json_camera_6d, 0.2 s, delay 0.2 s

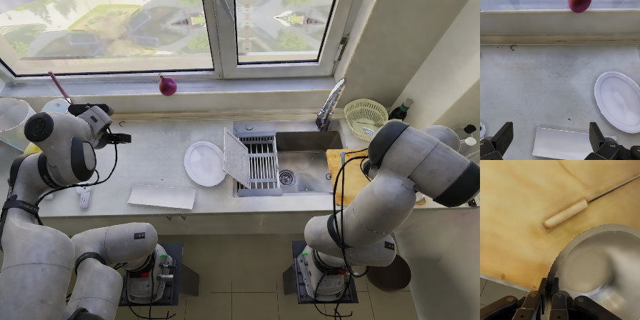R 680 144 1169, 23 38 90, 87 -49 -1, 10. L -439 -68 934, 2 1 100, 100 -1 -2, 89. Camera 1180, -2 -49 -87
{"right": {"position": [0.680, 0.144, 1.169], "rotation": [-0.433, -0.784, 0.444, 0.872, -0.490, -0.014], "gripper": 0.010}, "left": {"position": [-0.439, -0.068, 0.934], "rotation": [-0.009, -1.000, 0.008, 1.000, -0.009, -0.021], "gripper": 0.089}}

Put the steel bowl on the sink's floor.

{"right": {"position": [0.677, 0.123, 1.130], "rotation": [-0.435, -0.785, 0.442, 0.873, -0.488, -0.008], "gripper": 0.000}, "left": {"position": [-0.439, -0.068, 0.934], "rotation": [-0.009, -1.000, 0.008, 1.000, -0.009, -0.021], "gripper": 0.089}}
